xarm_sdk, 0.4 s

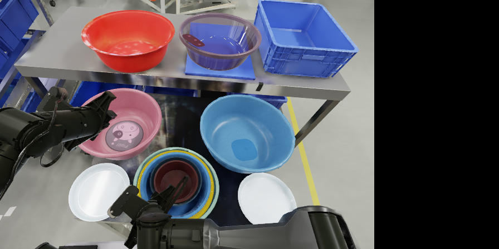R 121 80 134, 42 16 -89, -75 62 -24, 35. L 297 190 300, 67 -20 -71, -45 65 -61, 18. Camera -14 8 701, 60 -4 -80, -1 -100 4
right.set_servo_cartesian([121.0, 80.2, 134.5, -165.2, 22.5, -123.9])
right.set_gripper_position(346)
left.set_servo_cartesian([297.0, 190.3, 300.3, -139.2, 20.0, -128.4])
left.set_gripper_position(180)

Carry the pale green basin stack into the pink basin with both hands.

right.set_servo_cartesian([152.4, 35.4, 148.2, -178.7, 29.7, -141.7])
right.set_gripper_position(459)
left.set_servo_cartesian([278.1, 176.7, 265.4, -142.1, 23.3, -135.7])
left.set_gripper_position(345)
